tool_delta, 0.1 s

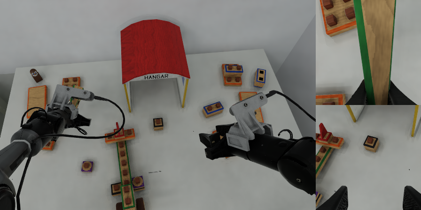R 130 540 235, -48 71 52, 85 21 49, 50. L -272 686 366, -10 82 57, 97 20 -12, 15. Camera 772, 0 86 51, 100 0 0

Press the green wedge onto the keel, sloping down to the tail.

R500457501510496497499 L514502492501512515485
